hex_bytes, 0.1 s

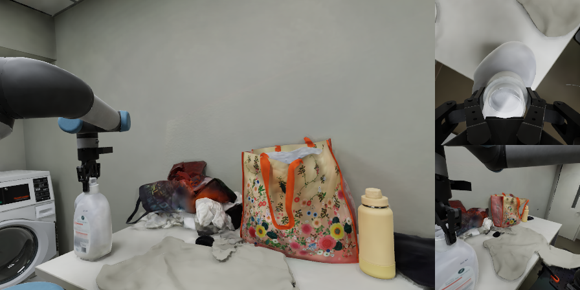R -516 167 939, -1 100 -1, 2 -1 -100, 53. Camera 440, 0 3 100, 100 5 0

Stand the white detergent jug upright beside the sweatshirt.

83681E746800800800D72
